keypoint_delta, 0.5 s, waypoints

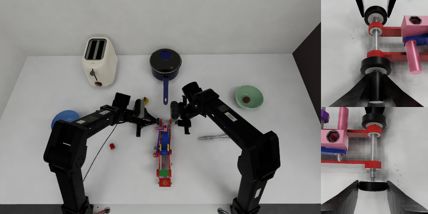R 68 770 313, -42 91 2, 0 -2 100, 34. L -37 789 314, 87 49 -1, -1 0 -100, 13. Camera 805, -1 90 44, 100 1 0

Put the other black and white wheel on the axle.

R487501500498499533498500466 L500500500500500514500500487
